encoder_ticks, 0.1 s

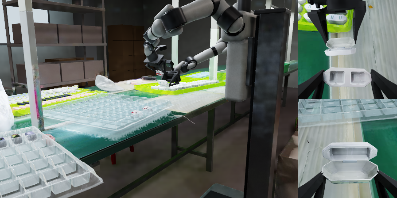R joints -42 45 -65 -94 33 -5 -43, 418 12 76, 0 88 -47, 100 1 0, 63. L joints -42 67 -46 -124 24 23 -57, 403 92 162, -1 -62 -78, -100 5 -2, 60. Camera -451 1287 304, 60 -77 -20, -79 -61 -1
1574,2563,1307,981,2422,1988,1563,63,1574,2815,1527,638,2318,2311,1396,60

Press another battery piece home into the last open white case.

1571,2563,1306,977,2423,1991,1566,22,1590,2769,1542,665,2368,2320,1424,19
